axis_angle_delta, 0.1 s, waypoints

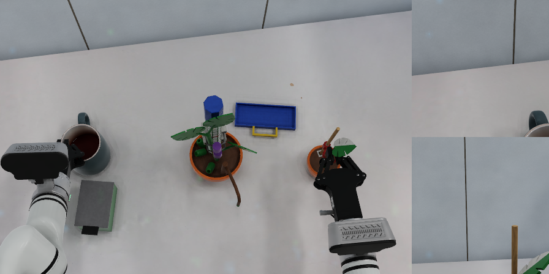R 388 -244 122, 99 -3 -15, -3 -100 2, 8. L 477 260 73, 77 4 -64, -3 -99 -10, 7. Camera 102 23 1030, 35 -4 -94, -11 -99 0

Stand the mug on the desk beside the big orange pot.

right position: 0.0 0.0 0.0; rotation: -0.75 -0.66 -0.08 0.2; gripper: 2.4
left position: 0.0 -0.1 0.4; rotation: 0.64 0.35 0.68 0.3; gripper: 0.0
